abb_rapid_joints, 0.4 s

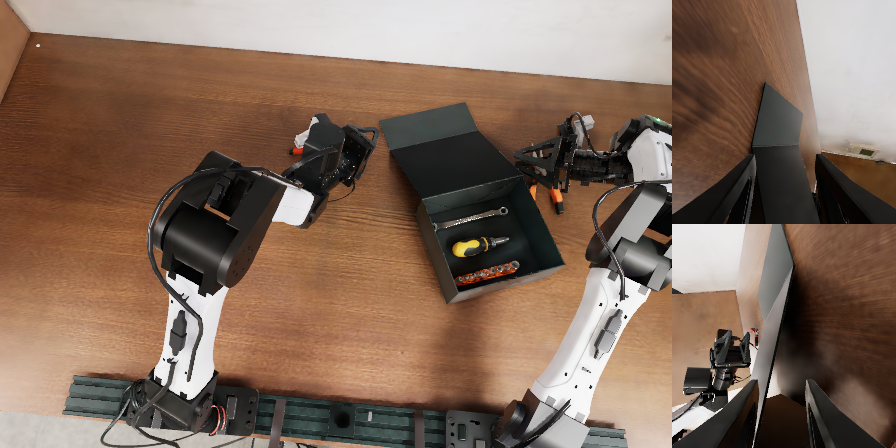R joints -23 159 136 -84 -67 -18, 498 -293 53, 25 89 -38, -13 -36 -92, 32. L joints -24 127 63 42 9 -83, 507 5 62, 77 -51 -38, 29 -25 92, 43. Camera 8 32 803, 39 3 -92, 10 -100 1
T_ROB_R: MoveAbsJ [-23.2,159.2,135.9,-84.3,-67.0,-17.8], vmax, fine, tool0;
T_ROB_R: g_MoveTo 31.6;
T_ROB_L: MoveAbsJ [-23.5,127.0,62.8,41.9,9.2,-82.8], vmax, fine, tool0;
T_ROB_L: g_MoveTo 43.2;

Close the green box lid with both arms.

T_ROB_R: g_MoveTo 32.2;
T_ROB_L: MoveAbsJ [-25.6,129.7,62.7,43.5,10.4,-84.5], vmax, fine, tool0;
T_ROB_L: g_MoveTo 44.2;
